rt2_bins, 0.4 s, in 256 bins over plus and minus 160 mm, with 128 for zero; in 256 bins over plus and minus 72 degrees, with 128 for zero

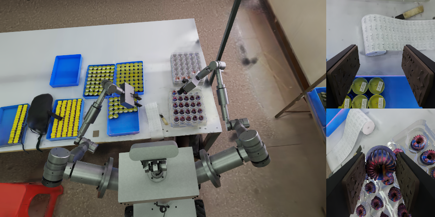R 538 -191 179, 0 59 -81, 80 -49 -35, 30. L 498 100 140, 0 -56 -83, -100 -1 1, 44. Camera -180 -25 1315, 46 -2 -89, -9 -100 -2

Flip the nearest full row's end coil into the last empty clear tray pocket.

0 158 84 111 87 121 165 172 127 144 106 162 127 128 112
